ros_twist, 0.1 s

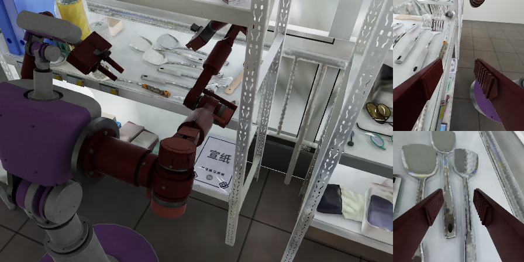R 837 -84 83, 24 67 -70, 97 -14 20, 44. L 492 65 107, 5 -81 -58, -100 -9 3, 44. Base. Head 0 46. Camera -347 -618 867, 64 28 -71, 40 -92 0

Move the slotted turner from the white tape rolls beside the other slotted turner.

right_twist: {linear: {x: -0.160, y: 0.011, z: 0.061}, angular: {x: 0.00, y: 0.00, z: 0.00}}
right_gripper: {position: 0.044}
left_twist: {linear: {x: 0.000, y: 0.000, z: 0.000}, angular: {x: 0.00, y: 0.00, z: 0.00}}
left_gripper: {position: 0.044}
cmd_vel: {linear: {x: 0.000, y: 0.000}, angular: {z: 0.00}}
head: {pan: 0.00, tilt: 0.00}
